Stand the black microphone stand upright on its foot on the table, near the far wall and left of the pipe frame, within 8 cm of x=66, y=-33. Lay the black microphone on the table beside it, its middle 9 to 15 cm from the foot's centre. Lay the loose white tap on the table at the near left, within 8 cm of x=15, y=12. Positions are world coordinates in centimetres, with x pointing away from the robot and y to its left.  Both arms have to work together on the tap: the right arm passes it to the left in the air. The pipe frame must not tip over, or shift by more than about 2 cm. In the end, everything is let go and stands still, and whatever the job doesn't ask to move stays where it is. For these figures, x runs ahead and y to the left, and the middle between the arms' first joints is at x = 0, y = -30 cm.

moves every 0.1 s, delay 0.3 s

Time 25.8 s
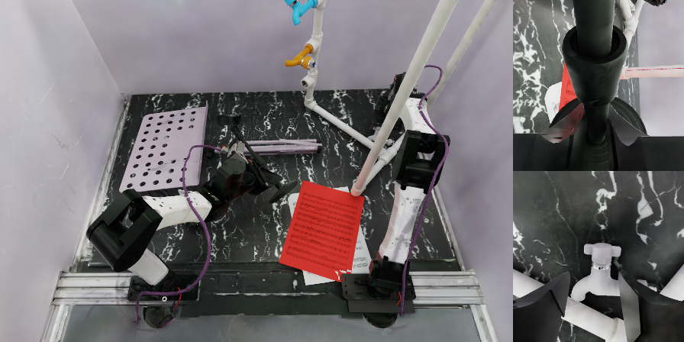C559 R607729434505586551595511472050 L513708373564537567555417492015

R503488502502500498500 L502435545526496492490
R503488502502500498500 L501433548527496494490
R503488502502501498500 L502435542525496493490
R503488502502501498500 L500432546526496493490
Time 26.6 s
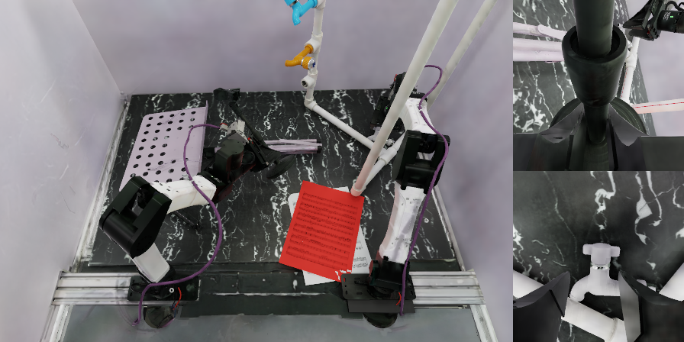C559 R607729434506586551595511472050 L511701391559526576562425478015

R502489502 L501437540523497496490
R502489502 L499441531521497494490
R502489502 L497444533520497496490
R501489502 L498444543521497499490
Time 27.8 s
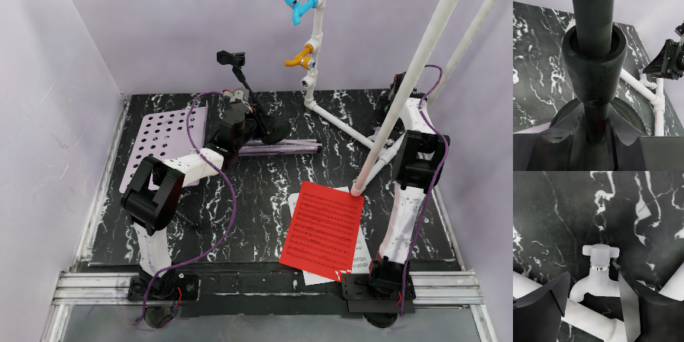C559 R608729435506585552595510472050 L510693418552516584575443465015

R501490501 L496461543517499506490
R501490501 L498461551518500508490
R501490500 L497461541517500505490
R501490500 L494465540516500506490
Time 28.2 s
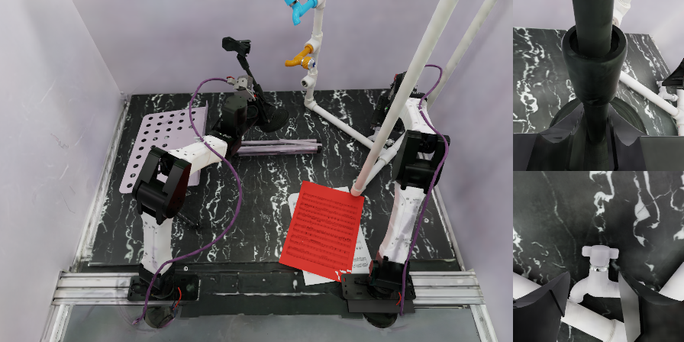C559 R608729435506585552595510472050 L509693431549516586580453463015

R500490500 L494468540516500508490
R501490500 L498467548517501509490
R501490500 L498464539516501506490
R500490500 L496471536516501508490
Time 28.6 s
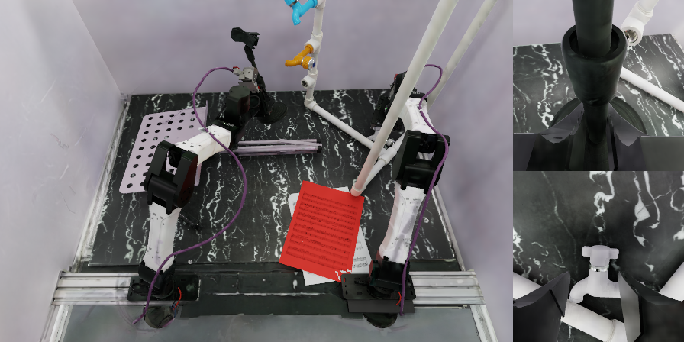C559 R608729435506585552595510472050 L509696442547519586585465462015

R500490500 L496476536516501509490
R500490500 L499477541518501510490
R500490500 L499485538518499512490
R500490500 L497493532517498514490
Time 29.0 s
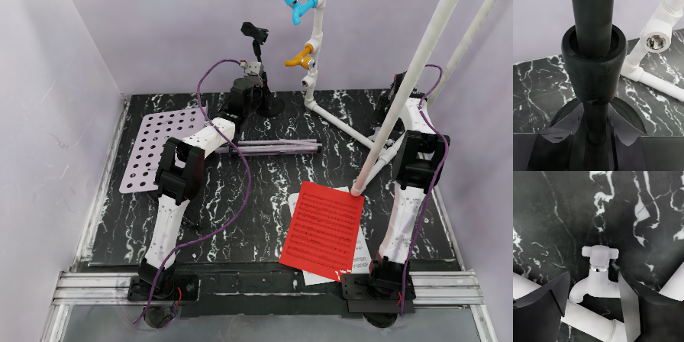C559 R608729435506585552595510472050 L509702452545522587589477459015

R500490501 L495489526517497513490
R500489501 L495489520514497508490
R500490501 L495487514512497504490
R500493501 L496484512511498500490
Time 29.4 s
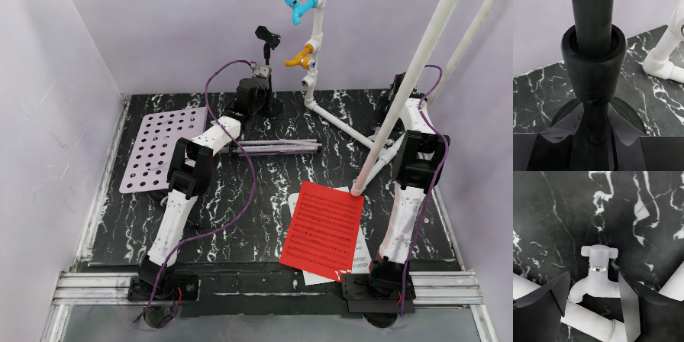C559 R608729435507585552595510472050 L510713460544525586590494457015

R500495501 L497484511510498498490
R500496501 L498480511510498497490
R500496501 L499485510509499497490
R500496501 L499485511509499496490
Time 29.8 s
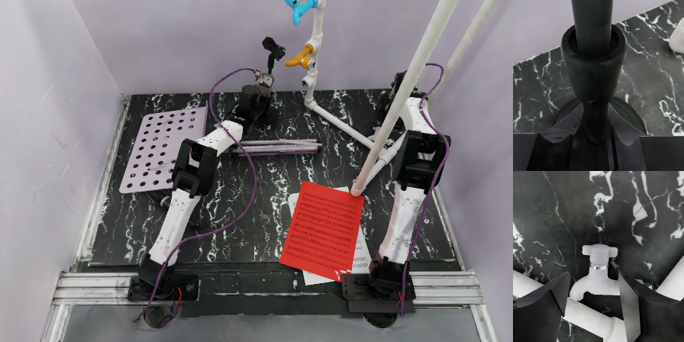C559 R608728435507585553595510472050 L508724461540531586590503457015

R500496501 L498489510508499497490
R500496501 L499490510508499497490
R500496501 L499494508506499497490
R500496500 L499497507505499498490
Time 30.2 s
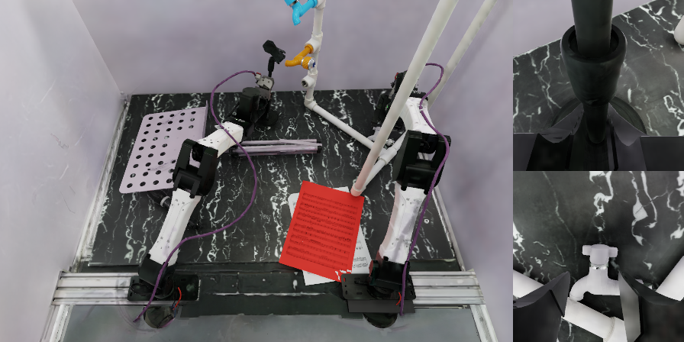C559 R608728435507585553595510472050 L507726461540532586590503457015

R500496501 L499500506504499498490
R500496501 L498503506504499498490
R500496501 L497506506503499499490
R500496501 L497509505
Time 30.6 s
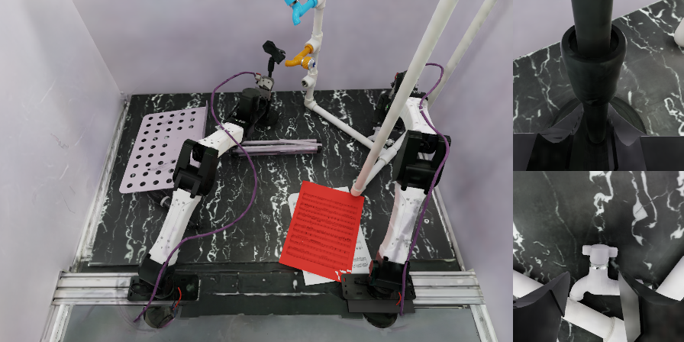C559 R608728435507585553595510472050 L507726461540530587590504457015

R500496501 L498510504
R500496501 L497510503
R500496501 L497510503
R500496501 L497510503
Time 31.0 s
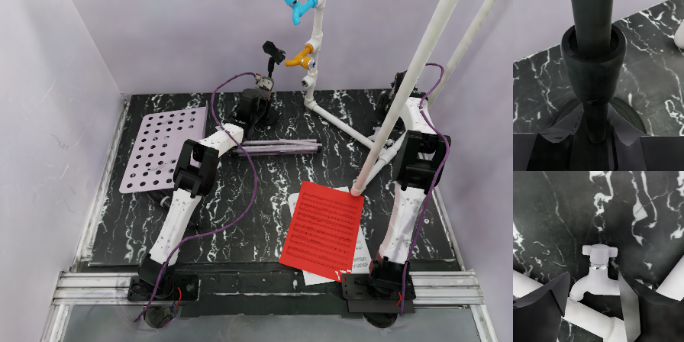C559 R608728435507585553595510472050 L508726462540529587590504457015

R500496501 L497510502
R500496501 L497510502
R500496501 L496510503
R500496501 L496510503
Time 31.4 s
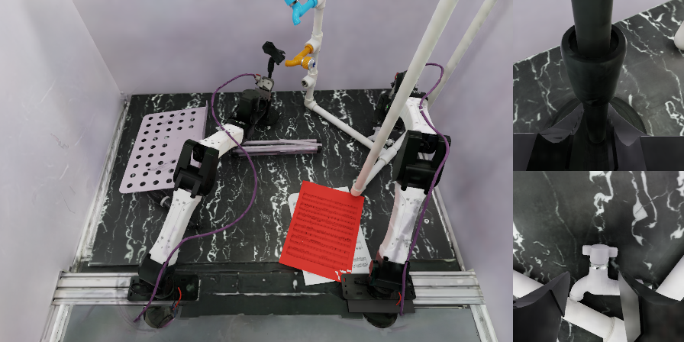C559 R608728435507585553595510472050 L508726462540528587590504457015

R500497501 L496510503
R500498500 L497510502
L497510502
L497510502
L497510501
L497510501
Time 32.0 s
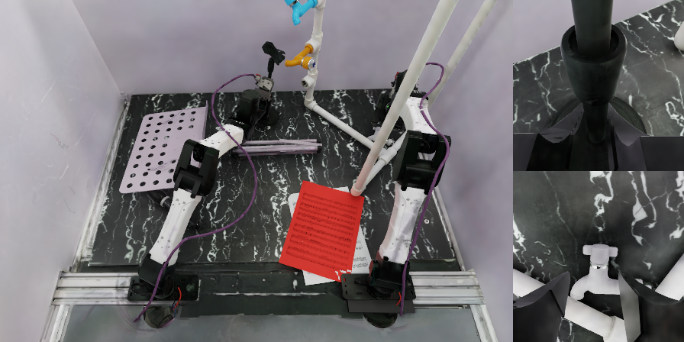C559 R608727435507584553595510472050 L508726462540527587590504457015

L498510501
L498510501
L497510501
L497510501
L497510501
L498510500
L497510501
L497510501
L497510501
L498509500
L498510500
L498510500
R501509500 L497509500498499501540
R501516500 L497510500498499501540
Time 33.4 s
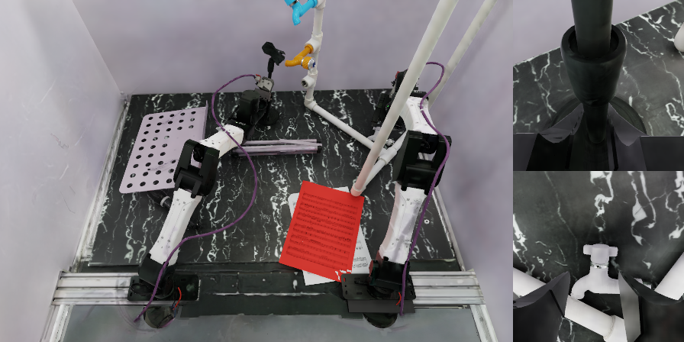C559 R608727435507584553595510472050 L508726462540526588590504457015

R501519500 L497509500498499501540
R502519500 L497507500498499501515
R502517502 L497507500498499501511
R502517502 L497505500498499500506
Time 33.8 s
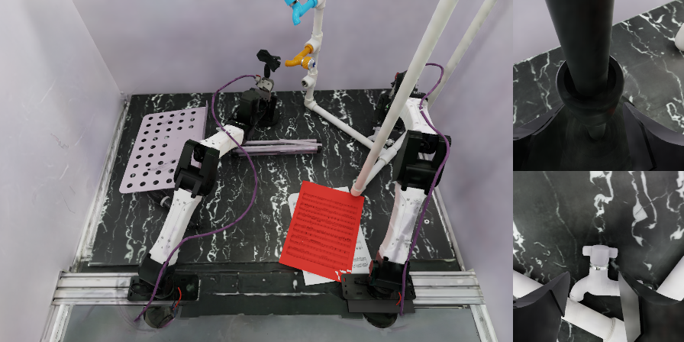C559 R608728435507584553595510472050 L508727463540526588590504457053

R502518501 L497505500
R502517501 L498505500
R502518500 L498505500
R501519500 L498505500
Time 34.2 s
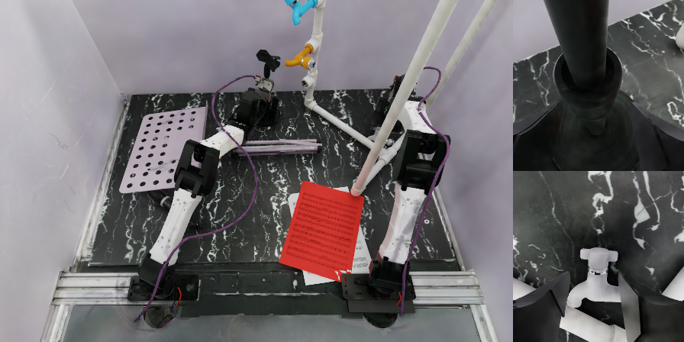C559 R608731435507584554596510472050 L508728462540527588590504457066

R501521498 L498505500
R501519498497501501500 L498505500
R501517498497501501500 L498504500
R501516499497501501500 L498503500
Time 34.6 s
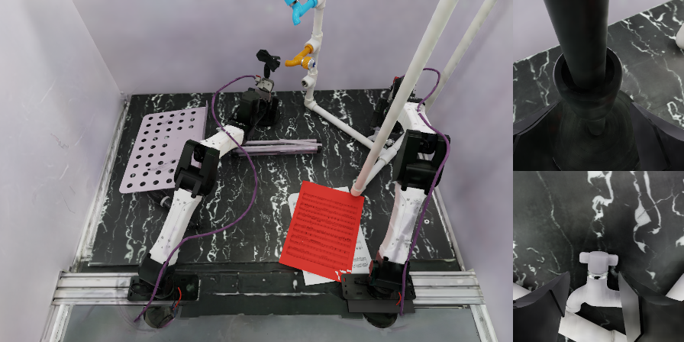C559 R608732435507583555596510472050 L508728462540527588590504457066

R501516499497501501500 L499500501
R501516499497501501500 L499498501
R501516499497501501500 L499498501
R501516499497501501500 L499497501
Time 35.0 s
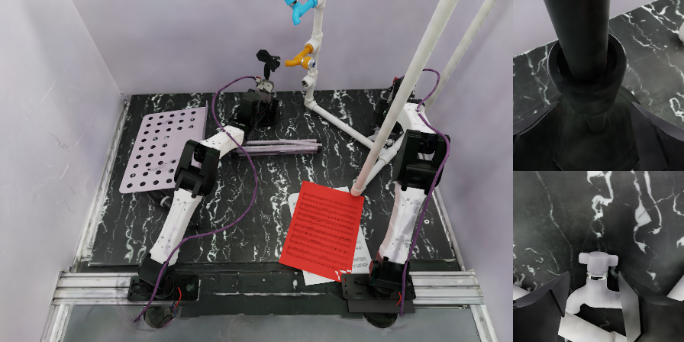C559 R608733435507583555596510472050 L508729462540528587590504457066

R501516499 L499497501
R501514499 L499497501
R501508500 L499497501
R501501501 L499497501
R501501501 L499497501
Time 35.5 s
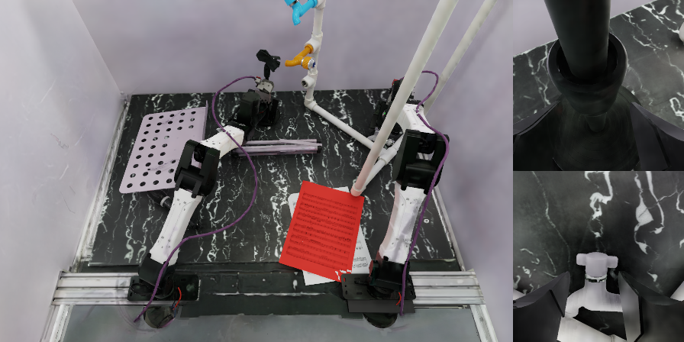C559 R608735435507584553596510472050 L508730462540529587590504458066

L499497501
R501501501 L499497501
L500497501
L499497501
L499497501
L499497501
L499497501
L499498501
L500497501
L500498501
L500498501
L499497501
